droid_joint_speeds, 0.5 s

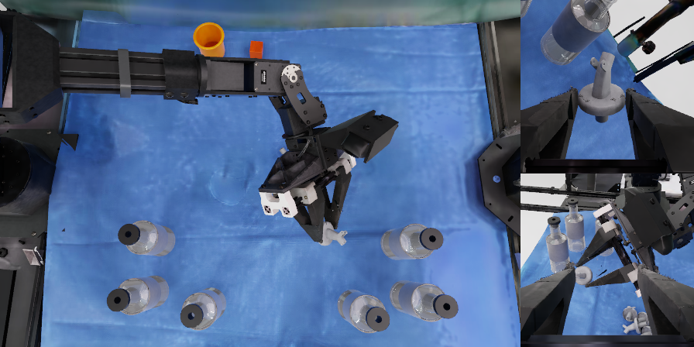R joints 8 -67 60 -4 18 5, -40 -233 336, -13 98 -14, 99 14 1, 42. L joints 9 28 -6 -65 70 66, -94 -64 172, -81 -28 -51, -56 63 54, 32. Camera -142 5 680, 24 4 -97, 1 -100 -4

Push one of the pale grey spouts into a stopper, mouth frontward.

[0.00, 0.00, 0.00, 0.00, 0.00, 0.00, 0.38, -0.13, 0.08, -0.01, -0.57, -0.15, 0.76, 1.00]
